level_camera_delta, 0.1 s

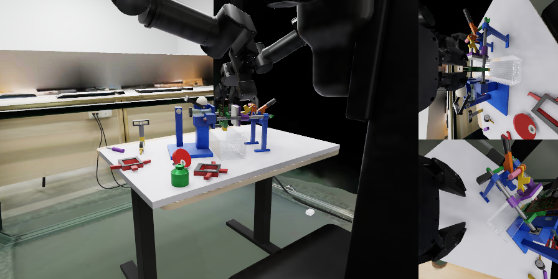R 146 246 1177, -4 90 -44, -89 16 42, 76. L 58 124 968, -17 71 68, -97 1 -25, 18. Camera 313, 0 26 96, 100 0 0

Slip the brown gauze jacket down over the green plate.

R500500500500500500501 L500506499500500500482
